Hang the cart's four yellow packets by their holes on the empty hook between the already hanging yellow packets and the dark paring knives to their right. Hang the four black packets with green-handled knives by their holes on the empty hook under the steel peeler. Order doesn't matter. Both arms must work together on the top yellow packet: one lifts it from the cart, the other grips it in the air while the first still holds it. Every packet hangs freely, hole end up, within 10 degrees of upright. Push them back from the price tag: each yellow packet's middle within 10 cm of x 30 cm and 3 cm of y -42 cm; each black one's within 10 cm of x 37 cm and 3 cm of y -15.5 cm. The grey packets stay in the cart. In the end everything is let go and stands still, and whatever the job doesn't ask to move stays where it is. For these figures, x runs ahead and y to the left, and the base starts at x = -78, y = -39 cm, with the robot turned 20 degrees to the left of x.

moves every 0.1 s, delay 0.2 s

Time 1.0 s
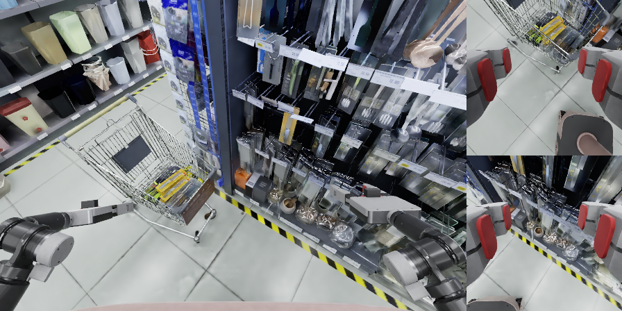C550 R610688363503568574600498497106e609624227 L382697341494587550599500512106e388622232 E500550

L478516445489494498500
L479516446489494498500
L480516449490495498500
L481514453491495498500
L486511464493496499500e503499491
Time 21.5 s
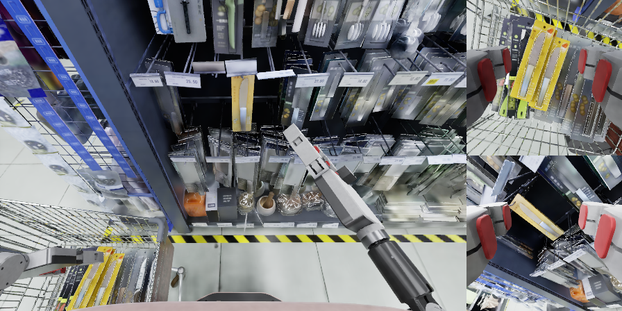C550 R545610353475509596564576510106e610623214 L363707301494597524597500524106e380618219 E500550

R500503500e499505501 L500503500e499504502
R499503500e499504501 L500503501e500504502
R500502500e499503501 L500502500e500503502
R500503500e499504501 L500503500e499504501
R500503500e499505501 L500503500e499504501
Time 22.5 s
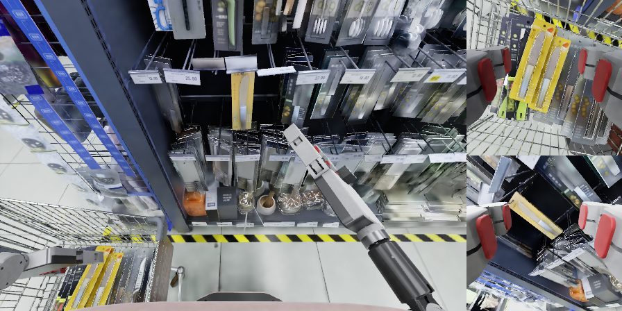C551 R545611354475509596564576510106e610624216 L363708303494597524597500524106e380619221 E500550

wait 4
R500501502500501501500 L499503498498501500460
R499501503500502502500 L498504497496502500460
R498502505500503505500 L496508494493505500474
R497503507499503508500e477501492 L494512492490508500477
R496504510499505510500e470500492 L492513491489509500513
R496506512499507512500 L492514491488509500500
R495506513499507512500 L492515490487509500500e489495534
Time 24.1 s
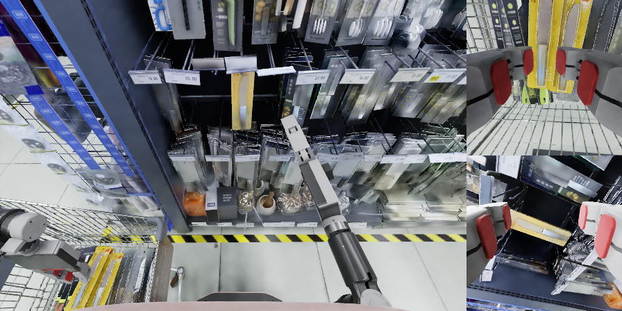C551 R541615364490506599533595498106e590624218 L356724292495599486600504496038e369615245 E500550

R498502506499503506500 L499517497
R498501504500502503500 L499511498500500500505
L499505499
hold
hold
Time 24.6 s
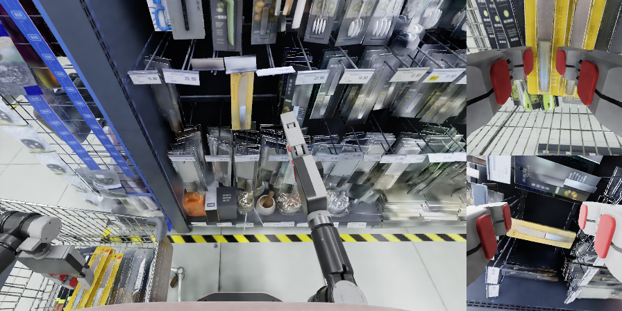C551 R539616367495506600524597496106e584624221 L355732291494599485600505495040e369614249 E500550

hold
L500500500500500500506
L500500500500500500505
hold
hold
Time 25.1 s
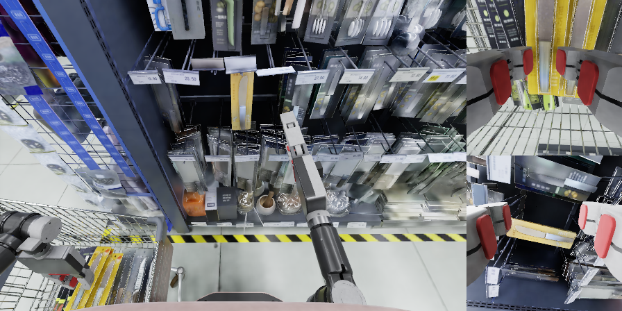C551 R539616367495506600524597496106e584624222 L355732291494599485600505495040e369614249 E500550

hold
L500501500500500500505
hold
hold
L501501499
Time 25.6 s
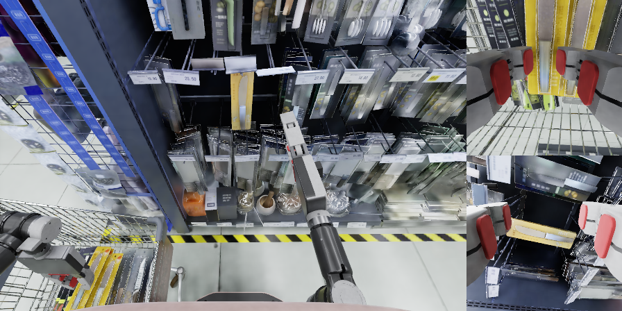C551 R539616367495506600524597496106e584624222 L355732291494599485600505495040e370614249 E500550

L501502499
L500503499500500500505
L500503499
L500503499
L500503499
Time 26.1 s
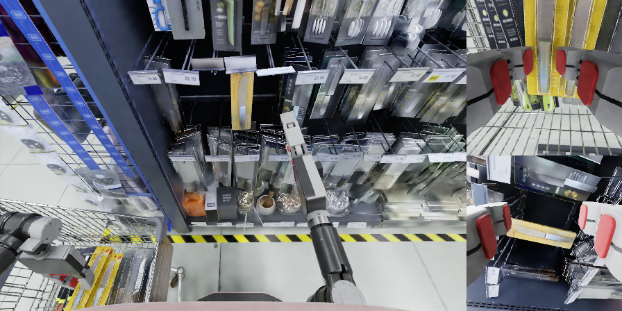C551 R539616367495506600524597496106e584624222 L356733291495599485600505495040e370615249 E500550

L500502499
L500502499500500500505
L500503499500500500505
L501503498
L501502499
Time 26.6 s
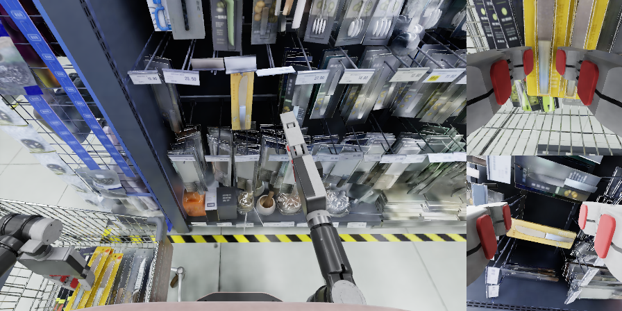C551 R539616367495506600524597496106e584624222 L355734291495599485600505495041e370615249 E500550

L500502499
L500503500
L500503500
L500502500
L500502499
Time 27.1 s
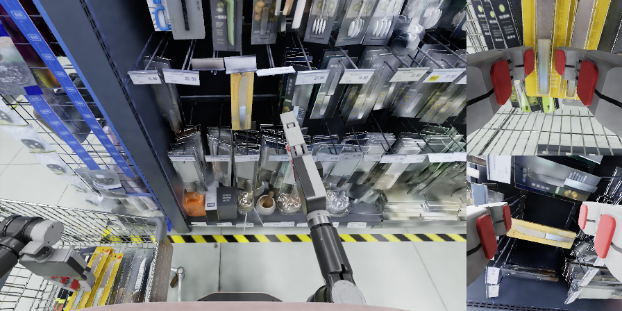C551 R539616367495506600524597496106e584624222 L355735290495599485600505495041e370615249 E500550

L500503499
L500503500
L500502500
L500502500500500500496
L500502500500500500492
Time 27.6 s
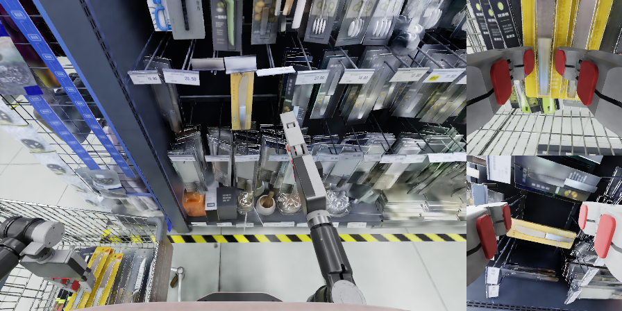C551 R539616367495506600524597496106e584624222 L355736289495599485600505495040e370615249 E500550

L500501500
L501501500
L501502500
hold
hold
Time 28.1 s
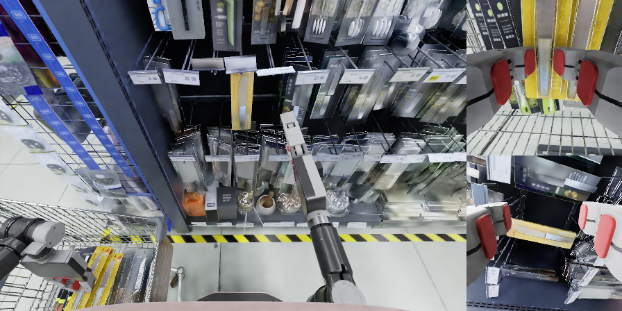C551 R539616367495506600524597496106e584624222 L355737290495599485600505495032e370615249 E500550

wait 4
L499500500500500500496
L499501499
hold
hold
L500501500500500500495
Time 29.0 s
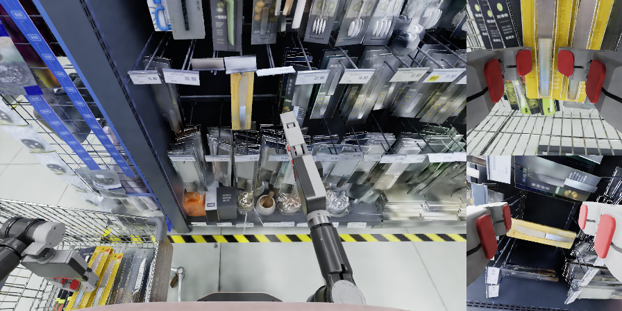C551 R539616367495506600524597496106e584624222 L355737290494599485600505495025e370615249 E500550

hold
L500501500500500500507
hold
hold
hold
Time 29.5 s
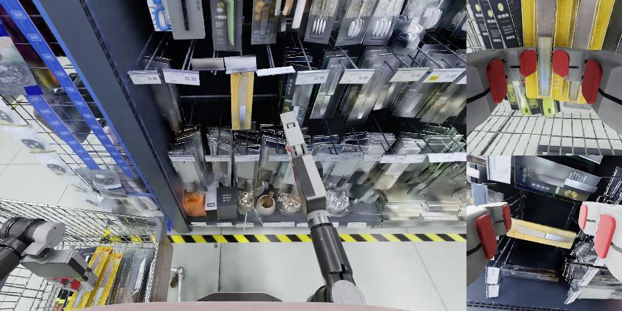C551 R539616367495506600524597496106e584624222 L355737290494599485600505495018e370615249 E500550

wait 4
L500501500
hold
L500502500
hold
L500500500
hold
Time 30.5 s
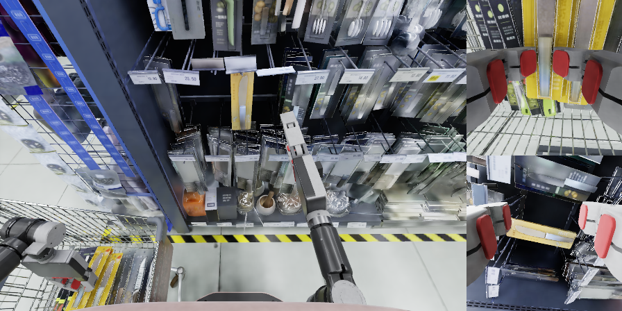C551 R539616367495506600524597496106e584624222 L355738290494599485600505495018e371615249 E500550

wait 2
L500499500
L500498500
L500494498
L500490496
L500485496
L500480496
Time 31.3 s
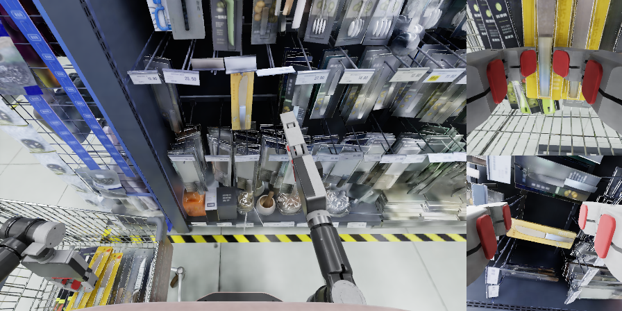C551 R539616367495506600524597496106e584624222 L356736289495599485600505494018e370615248 E500550

L500476496
L501474497
L500486499
L500498500
hold
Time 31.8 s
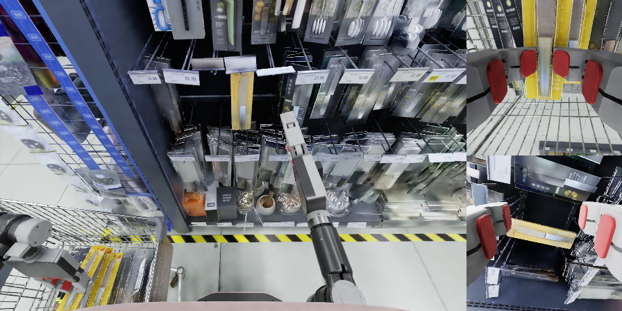C551 R539616367495506600524597496106e584624222 L356725287494599485600505493018e368615244 E500550

hold
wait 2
L502498499501497501500
L504497497503494502500
L509495493506489504500
L513493490508484506500
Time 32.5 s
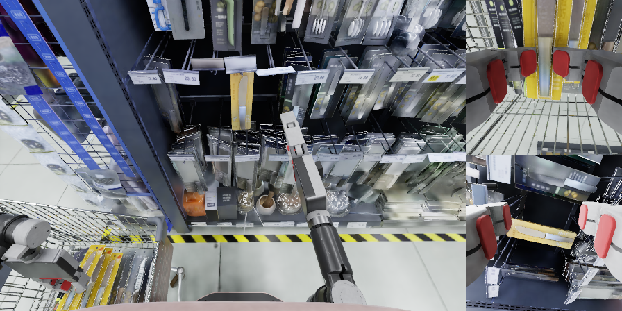C551 R539616367495506600524597496106e584624222 L356724287494599486600506497018e370616241 E500550

L515493486509481506500
L516492485510481506500
L516491486510481507500
L517490488510481507500
L520484494512482507500
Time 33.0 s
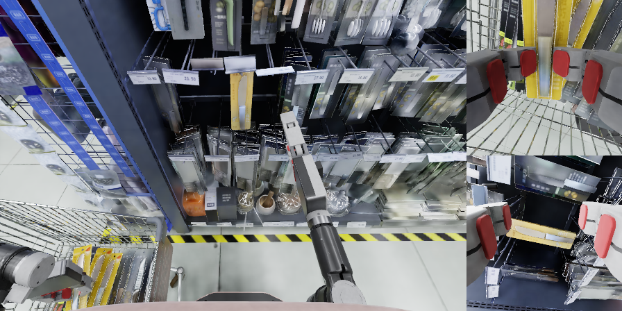C551 R539616367495506600524597496106e584624222 L362719282484599500594515532018e383621222 E500550

L521480498513483507500
L523473505515486508500
L524466512516488509500e555485473
L526459520517491509500e545485479
L527454528517494510500
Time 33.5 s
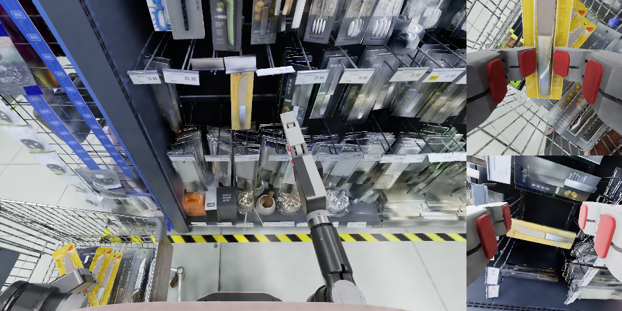C551 R539616367495506600524597496106e584624222 L372706283466592519576515563018e407619204 E500550

L529454533516499510500
L531457537515503508500e502501500
L530458538512508507500e492508506
L532459542510512507500
L532461543509514506500
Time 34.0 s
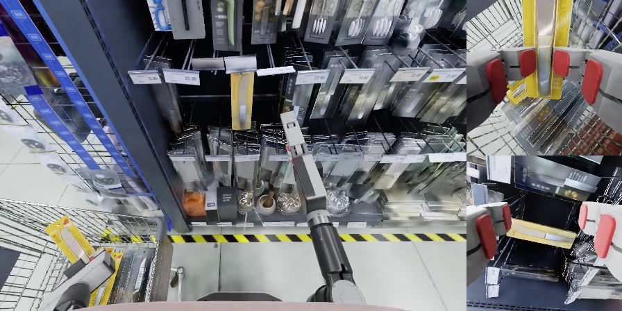C551 R539616367495506600524597496106e584624222 L386682299451576543571506571018e421614198 E500550

L532464543507517505500
L533464543507518506500
L535464543507518506500
L537467541506518508500
L540469541506518509500
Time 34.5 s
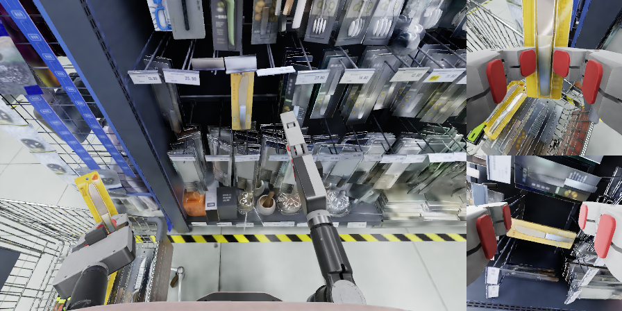C551 R539616367495506600524597496106e583624222 L404661322460562567588506547018e419618204 E500550

L543474538506518512500e504504512
L545477536507518514500e506502510
L547482531506516515500
L546485528506515516500
L548486528506515517500
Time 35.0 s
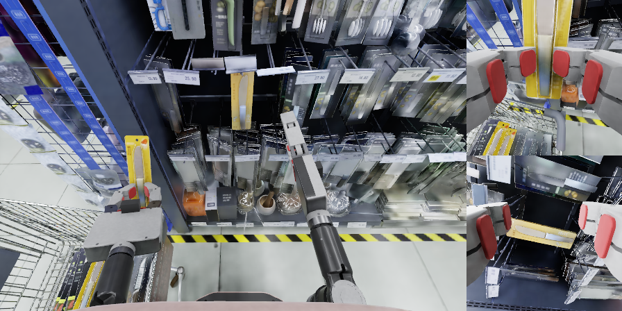C551 R539616367495506600524597496106e583624222 L428646343475545586596523516018e419621211 E500550

L546485527506515517500e506503518
L547485528506515517500e506502518
L545487527505514517500
L544487526506513519500
L543488524507511519500
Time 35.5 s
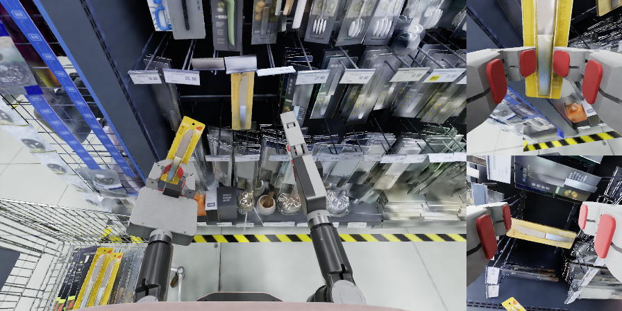C551 R539616367495506600524597496106e583624222 L455638358490529595585552493018e421623223 E500550

L540490521507509520500
L536490519508508521500
L535490519509507521500
L536491519508507521500e513492528
L534493517507507520500e513491525
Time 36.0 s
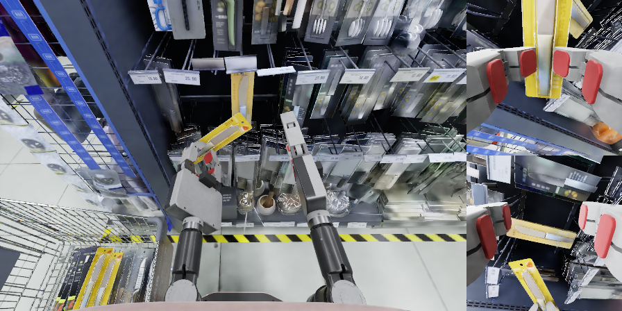C551 R539616367495506600524597496106e583624222 L479632370501512599553584489018e425622239 E500550

L531492516507506519500
L523494512505504514500
L514495508504502508500
L507498503502501504500
hold
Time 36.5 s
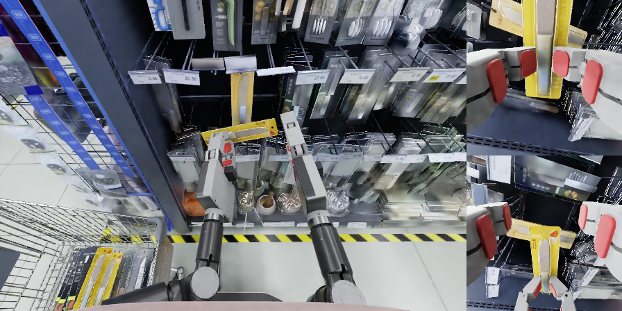C551 R539616367495506600524597496106e583624222 L492629377508503600526596495018e430618250 E500550

hold
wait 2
R493502501500500501482
R487504503499500501482
R472508506498500501500
R460512509498501502500
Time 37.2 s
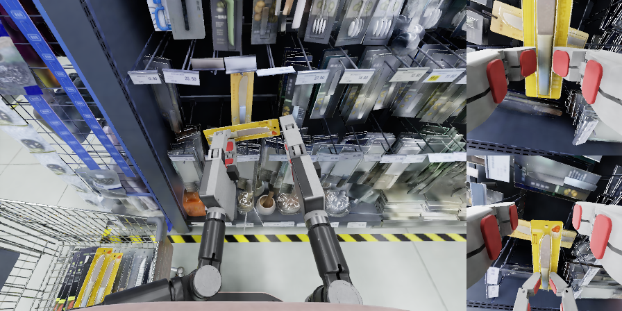C551 R537617368495506600523597495086e581623225 L493629377509501600524597497018e431617252 E500550

R457513512498500502500e476493531
R459511515498500502500e479491535
R477505515
R492501514
R499501510
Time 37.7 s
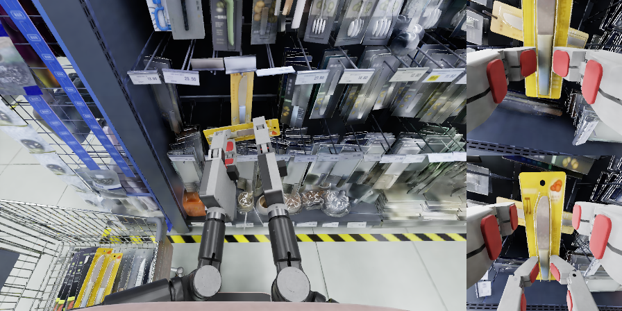C551 R519622374496509599520598492088e571620236 L493629377509501600524597497018e431617252 E500550

R500500506e505501513
R500500503e505501510
hold
hold
hold
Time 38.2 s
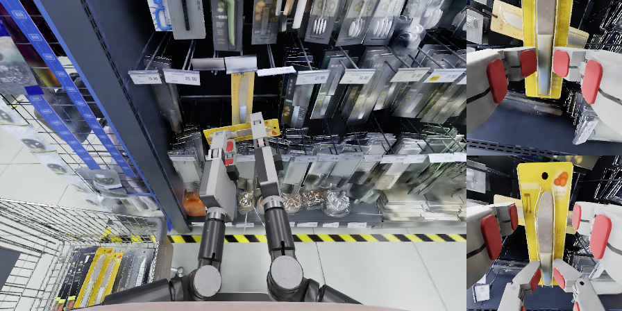C551 R518622378497509600520598491088e571619242 L493629377509501600524597497018e431617252 E500550

R499500500500500500491
R499501499500500500491
R499501499500500500492
R500501500500500500495
hold
hold
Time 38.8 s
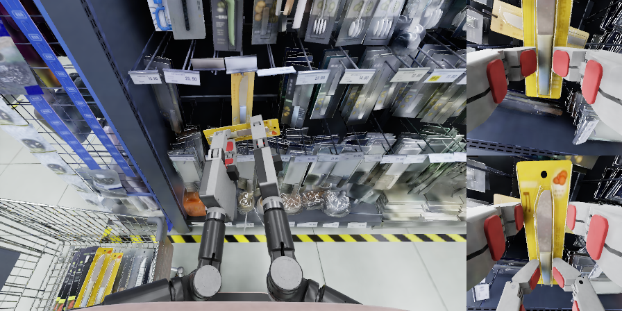C551 R518623378497509600520598492072e571619242 L493629377509501600524597497018e431617252 E500550

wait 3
R500500501500500500490
R500500502500500500490
R500501502500500500507
Re504501508
Re504501508
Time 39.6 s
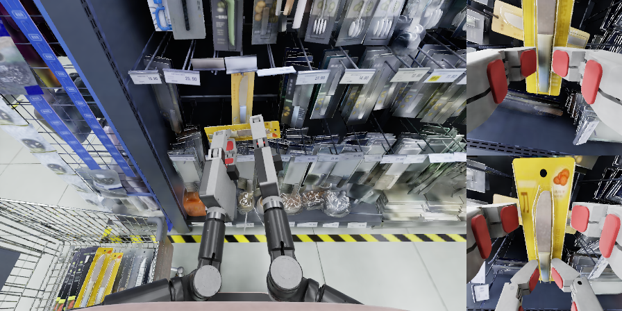C551 R518623378496509600520598492062e571619242 L494628377509501600524597497018e431617252 E500550

hold
hold
hold
R500500500500500500505
hold
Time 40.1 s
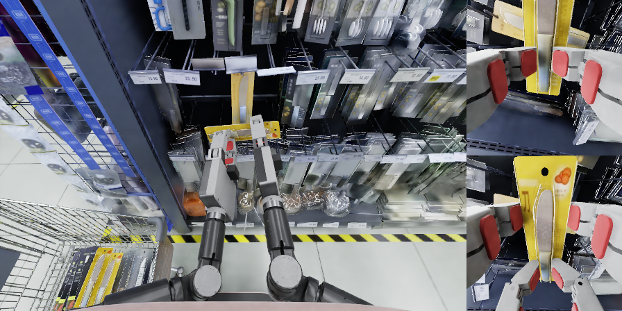C551 R518622378496509600520598492061e572619244 L494628377509501600525597497018e431617252 E500550

hold
hold
hold
L500500500500500500535
L500500500500500499535
L500501499500500500510
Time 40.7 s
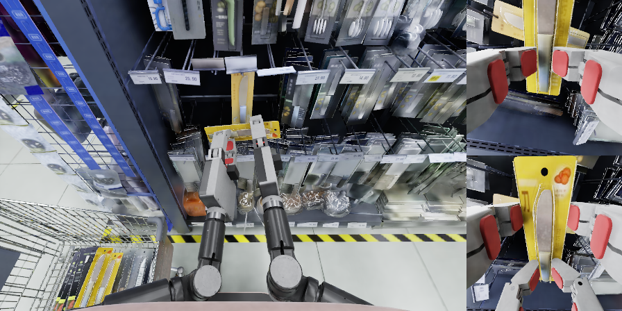C551 R518623378496509600520598492062e572619244 L493628377509501600524597497030e431617252 E500550

L500501498
L499500494
L499500490
L493502485498499495500
L485504480497498491500
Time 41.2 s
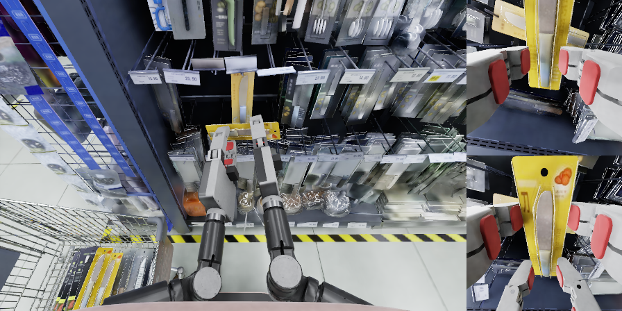C551 R518623378496509600520598492062e572619244 L493628376508501600525597497051e430618250 E500550

L475507482495495485500
L468510485492493481500
R501499502500499496500 L465510486492493479500
R502497504500498493500 L465510486492494478505
R504494507501496488500e514504507 L465510486492494479500
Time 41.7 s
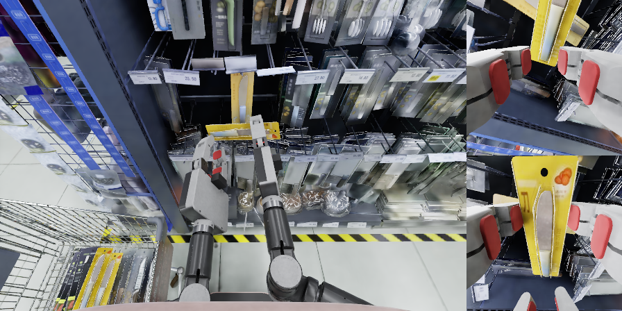C551 R518623379496510599523597491062e573620244 L479631367500511599552585491052e426622236 E500550

R505492510503494482500e520506509 L463509485492492479500e496500468
R506492512503493479500 L460512480493490480500e498498466
R507491512503493479500 L456515475493488480500
R509491512503493479500 L453516471493487481540
R507491512502492478500 L451516468494485482540
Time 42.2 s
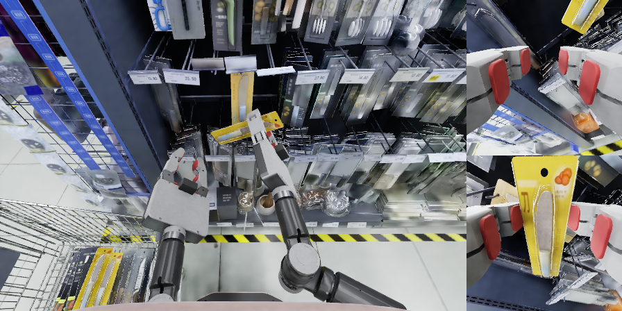C551 R520619384488509599554584500062e580621248 L457636358492526596582556492053e422622220 E500550

R507490512502493479500 L453517467494485482531
R507491512503493480500 L453516467494485481518
R507489512503494479500 L452516467495484482506
R508490512501495478500e505497513 L451518467494484482500
R506490509499497480500e494495513 L452523465493484484500e503486473
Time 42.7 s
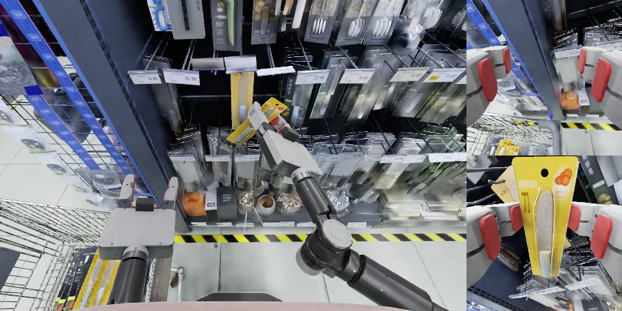C551 R524614390479512597581558511062e588622252 L433644342478540589596527511106e421618206 E500550

R506488507499500482500 L450529461493482485500e504485475
R505487506498501482500 L452536460492482489500
R506487506498503483500 L454540461491482492500
R504485506498503483500e476485517 L459544462491483494500
R505486506497503482500e475482517 L461547462490483497500
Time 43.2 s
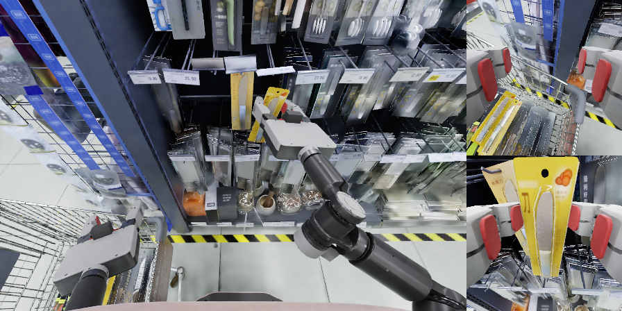C551 R529608395485522596597520510062e584617263 L405661321464561570590505543106e420613195 E500550

R503491511498502490500 L460549466488488496500e490509510
R501494516499501496500 L459550469486492494500e477515512
R501498512 L458545480485501492500
R500499506 L459544486483508490500
R500500503 L464534496485511489500
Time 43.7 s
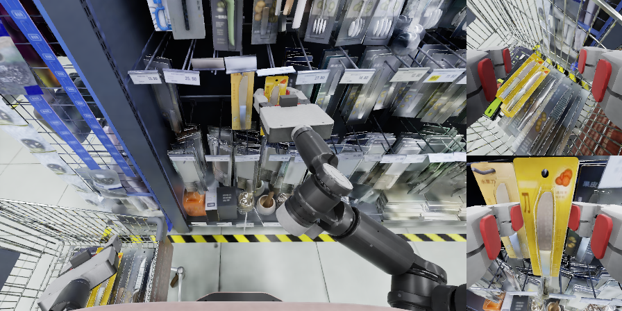C551 R530604400493528596600503507062e577610270 L386686304459578547582508557106e416614198 E500550

Re506493503 L468525503488514489500
Re505495504 L469520503488515490500
L469519505488514490500e444499537
L477513505492510494500e468499529
L481507504496505497500
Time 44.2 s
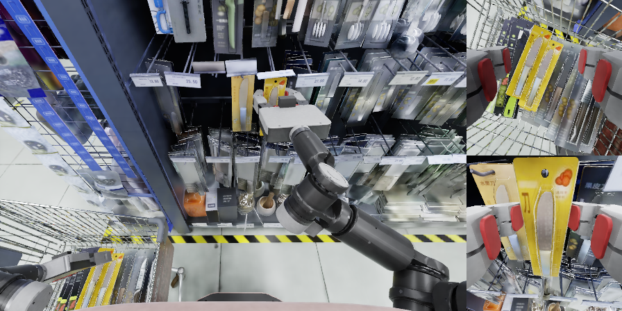C550 R530605399493528596600503507062e578608270 L368707300490596527596502529106e386619211 E500550

L493503502498503498500
L497500500
hold
hold
hold
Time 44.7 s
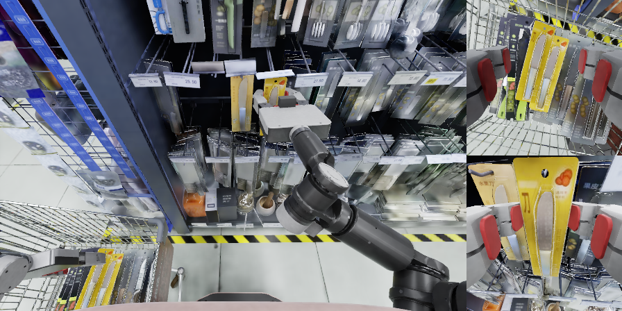C550 R530605399493528596600503507062e578608270 L364709301494597523597500524106e378618218 E500550

R500500501
R499500503
R497500506
R496499509
R498499509
R499499508
R500500508
R500500508
